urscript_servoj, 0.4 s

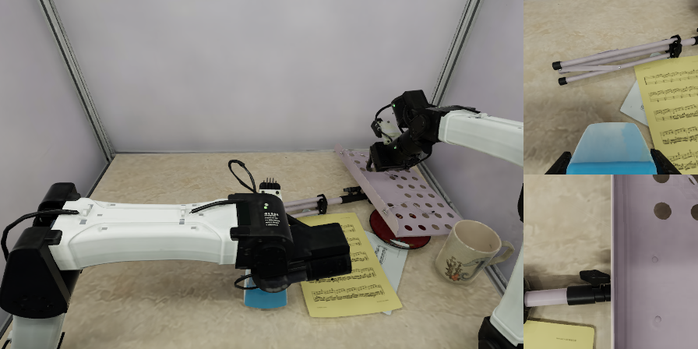R joints 11 104 86 -40 -5 2, 454 -299 164, 50 18 -85, 20 -98 -8, 42. L joints -83 119 111 -75 -51 -79, 183 0 209, 78 3 -63, 1 -100 -3, 53. Camera -181 6 666, 77 1 -64, 0 -100 -1
servoj([0.1909, 1.8167, 1.5088, -0.7025, -0.0809, 0.0318]) # right
rq_move(143) # right
servoj([-1.4464, 2.0684, 1.9314, -1.3148, -0.8915, -1.3795]) # left
rq_move(113) # left

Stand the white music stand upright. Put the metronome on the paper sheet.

servoj([0.2042, 1.9178, 1.5133, -0.6053, -0.0527, 0.0532]) # right
rq_move(160) # right
servoj([-1.4432, 2.0438, 1.7791, -1.1713, -0.8525, -1.3676]) # left
rq_move(225) # left
